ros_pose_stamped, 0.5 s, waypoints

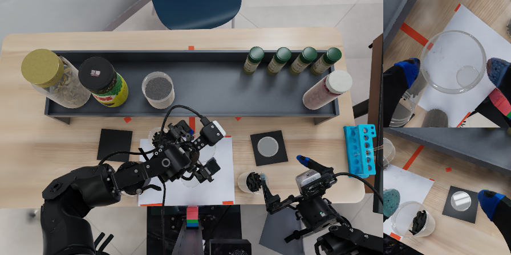R 185 -216 203, 80 34 -50, 40 -92 0, 94. L 244 -28 152, 26 -35 -90, -81 -58 -1, 79. Camera 153 -7 848, 20 0 -98, -3 -100 -1
right_pose: {position: {x: 0.1848, y: -0.2159, z: 0.2025}, orientation: {x: -0.848, y: -0.176, z: -0.490, w: 0.101}}
right_gripper: {position: 0.0939}
left_pose: {position: {x: 0.2445, y: -0.0278, z: 0.1517}, orientation: {x: 0.866, y: -0.448, z: 0.201, w: 0.098}}
left_gripper: {position: 0.0788}

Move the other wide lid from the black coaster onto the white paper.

right_pose: {position: {x: 0.1850, y: -0.2159, z: 0.2027}, orientation: {x: -0.848, y: -0.176, z: -0.490, w: 0.101}}
right_gripper: {position: 0.0942}
left_pose: {position: {x: 0.2535, y: -0.0689, z: 0.0670}, orientation: {x: 0.883, y: -0.416, z: 0.194, w: 0.095}}
left_gripper: {position: 0.0639}
